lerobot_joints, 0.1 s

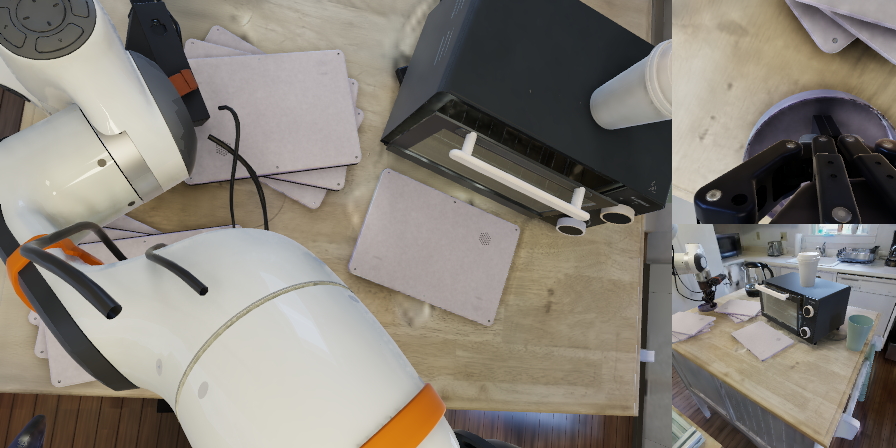R joints 17 47 10 -89 -11 135 -80, 633 309 15, 1 0 -100, -92 -38 -1, 2. Camera 454 202 735, 7 -26 -96, -3 -97 26
{"j1.pos": 17.2, "j2.pos": 46.6, "j3.pos": 10.4, "j4.pos": -89.1, "j5.pos": -10.9, "j6.pos": 135.1, "j7.pos": -80.0, "grip.pos": 2}

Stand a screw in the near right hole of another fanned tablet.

{"j1.pos": 17.0, "j2.pos": 47.1, "j3.pos": 10.6, "j4.pos": -88.3, "j5.pos": -10.6, "j6.pos": 134.3, "j7.pos": -80.3, "grip.pos": 0}
